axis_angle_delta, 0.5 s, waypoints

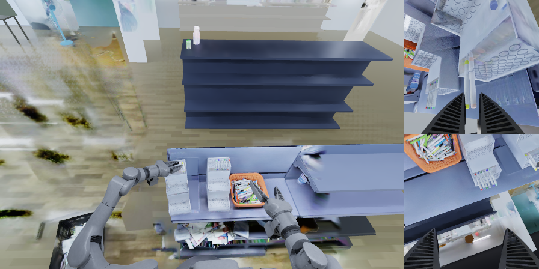R 347 -260 547, 93 3 -36, 10 94 32, 119. L 616 150 355, 56 -66 -50, 77 64 0, 26. Camera -58 57 1309, 70 -5 -71, -5 -100 2

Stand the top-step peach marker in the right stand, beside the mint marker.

left position: 0.1 0.0 -0.1; rotation: 0.46 0.33 -0.82 0.3; gripper: 0.3
